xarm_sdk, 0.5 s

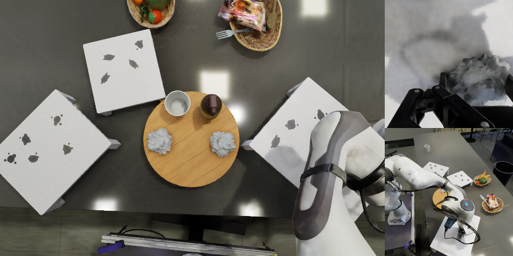R 483 -359 157, 3 -1 -100, 60 80 1, 76. Camera 425 20 899, 8 2 -100, 8 -100 -1
arm.set_servo_cartesian([483.1, -359.1, 157.1, 179.4, 1.5, 142.8])
arm.set_gripper_position(735)

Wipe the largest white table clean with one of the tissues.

arm.set_servo_cartesian([483.4, -334.5, 148.5, 180.1, -0.3, 142.8])
arm.set_gripper_position(352)
